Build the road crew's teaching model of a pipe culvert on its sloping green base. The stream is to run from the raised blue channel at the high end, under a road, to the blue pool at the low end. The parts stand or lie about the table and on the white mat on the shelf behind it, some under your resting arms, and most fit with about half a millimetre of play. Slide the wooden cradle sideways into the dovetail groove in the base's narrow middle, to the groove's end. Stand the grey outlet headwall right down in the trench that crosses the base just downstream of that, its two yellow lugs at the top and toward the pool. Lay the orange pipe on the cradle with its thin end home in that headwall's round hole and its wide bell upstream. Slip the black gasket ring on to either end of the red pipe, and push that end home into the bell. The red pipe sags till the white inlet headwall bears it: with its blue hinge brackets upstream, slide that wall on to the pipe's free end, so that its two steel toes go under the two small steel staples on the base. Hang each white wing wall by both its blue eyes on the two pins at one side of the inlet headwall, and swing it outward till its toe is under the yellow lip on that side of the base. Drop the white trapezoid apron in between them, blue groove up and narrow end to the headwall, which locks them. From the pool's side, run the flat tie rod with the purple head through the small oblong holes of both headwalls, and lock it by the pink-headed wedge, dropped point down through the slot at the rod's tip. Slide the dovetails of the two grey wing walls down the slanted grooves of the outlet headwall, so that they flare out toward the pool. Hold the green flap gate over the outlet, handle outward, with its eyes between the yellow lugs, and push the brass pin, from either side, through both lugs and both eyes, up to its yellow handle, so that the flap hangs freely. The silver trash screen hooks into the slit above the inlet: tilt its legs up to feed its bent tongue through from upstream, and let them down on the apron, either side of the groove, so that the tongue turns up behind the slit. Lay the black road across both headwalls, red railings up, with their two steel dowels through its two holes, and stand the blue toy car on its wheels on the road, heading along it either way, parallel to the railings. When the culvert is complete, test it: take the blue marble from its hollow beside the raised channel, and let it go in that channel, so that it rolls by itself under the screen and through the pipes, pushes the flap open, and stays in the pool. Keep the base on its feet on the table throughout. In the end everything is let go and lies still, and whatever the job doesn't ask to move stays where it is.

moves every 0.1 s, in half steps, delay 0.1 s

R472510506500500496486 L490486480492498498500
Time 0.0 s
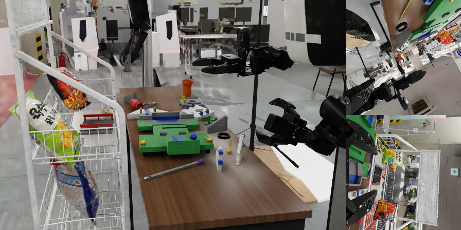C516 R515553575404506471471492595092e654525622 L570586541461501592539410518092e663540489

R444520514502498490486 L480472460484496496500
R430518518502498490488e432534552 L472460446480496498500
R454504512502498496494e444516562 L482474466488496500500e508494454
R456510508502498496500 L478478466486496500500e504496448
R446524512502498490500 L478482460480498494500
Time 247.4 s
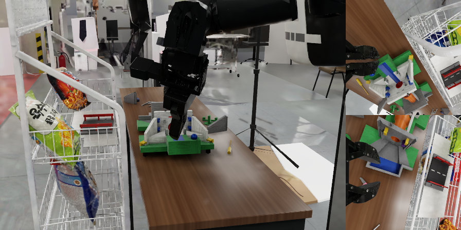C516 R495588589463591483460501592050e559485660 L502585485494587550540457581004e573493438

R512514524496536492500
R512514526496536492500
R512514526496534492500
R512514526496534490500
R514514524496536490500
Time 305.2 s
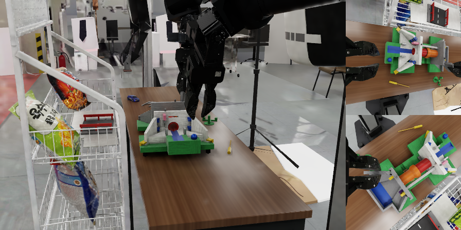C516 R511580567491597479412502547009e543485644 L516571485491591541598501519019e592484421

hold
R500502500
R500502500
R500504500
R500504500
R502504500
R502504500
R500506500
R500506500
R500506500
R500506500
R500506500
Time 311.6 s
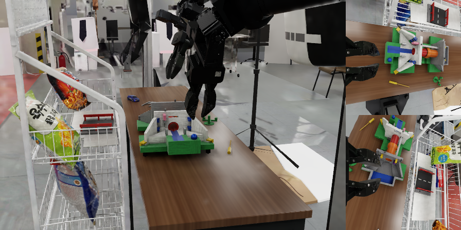C516 R495563584464587465466523591032e568476666 L516571485491591541598501519019e592484421

R471480586466580494500e594524535
R483494592464584488500e594536527
R499510586462584484500e592554517
R518526572458582480500e590566509
R538544554456578472500e584570499
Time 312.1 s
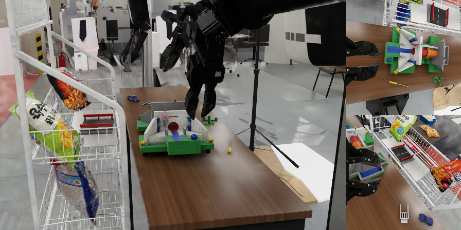C516 R490561607448581472537550578032e591484673 L516571485491591541598501519019e592484421

R552556532454572466500e572576488
R564566502454566464500e564580478
R576572473454558460500e554582470
R584568439452548456500e544582464
R583558417454538456500e534578458
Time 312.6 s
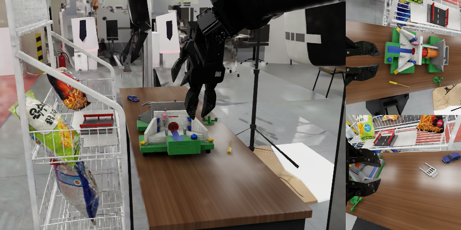C516 R505577611459586468586548517032e609503668 L516571485491591541598501519019e592484421

R581546401456530458500e524574456
R577534391460522462500e518566456
R571520390464516466500e512556458
R563508398468510470500e506548462
R553502414476506474500e502538468
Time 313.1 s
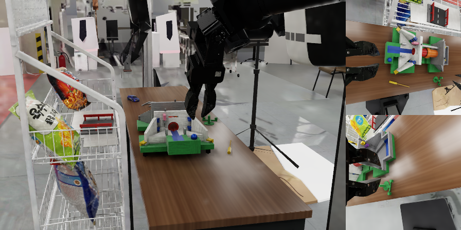C516 R525587586480581445598514484032e614520658 L516571485491591541598501519019e592484421

R536498436482502482500e498528476
R522494460488500490500e500516486
R508498486496500496500e500506494
R502500496
hold
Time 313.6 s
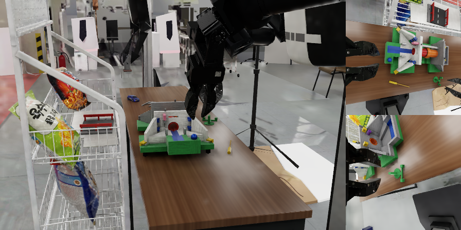C516 R532587576487577437598501482032e615525654 L516571485491591541598501519019e592484421

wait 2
R500516496
R500534492
R500528496e514528468
R500526498e520532460
R496526494
